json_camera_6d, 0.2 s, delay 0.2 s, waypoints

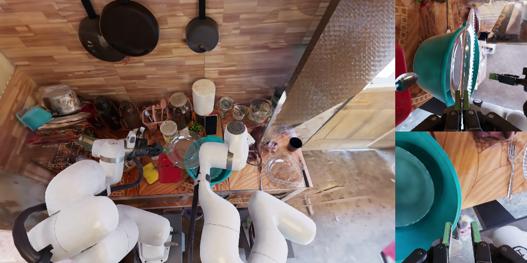R 186 158 1045, 13 51 85, 97 10 -21, 30. L -161 100 1067, 89 7 46, 43 -51 -75, 5. Camera 1210, -2 -49 -87
{"right": {"position": [0.186, 0.158, 1.045], "rotation": [0.193, -0.856, 0.479, 0.973, 0.105, -0.205], "gripper": 0.030}, "left": {"position": [-0.161, 0.100, 1.067], "rotation": [-0.175, -0.858, 0.482, 0.428, -0.507, -0.748], "gripper": 0.005}}

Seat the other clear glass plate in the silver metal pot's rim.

{"right": {"position": [0.164, 0.160, 1.080], "rotation": [0.138, -0.866, 0.480, 0.973, 0.029, -0.228], "gripper": 0.030}, "left": {"position": [-0.199, 0.110, 1.053], "rotation": [-0.285, -0.830, 0.479, 0.407, -0.557, -0.724], "gripper": 0.000}}
